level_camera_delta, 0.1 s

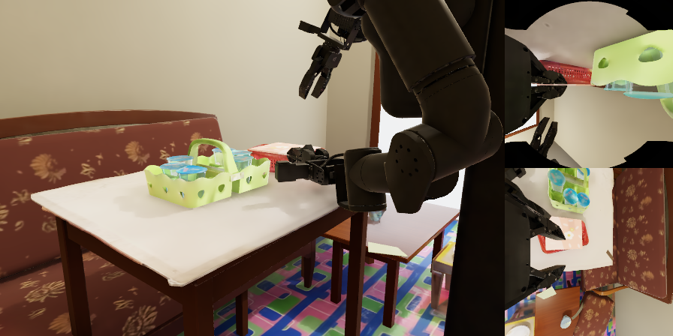R 182 43 1185, -35 88 32, 67 0 75, 66. L 113 204 1028, -33 0 94, 0 -100 0, 5. Camera 272, 0 23 97, 100 1 0

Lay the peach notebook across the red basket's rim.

R500500500500500500501 L500500500499500500519
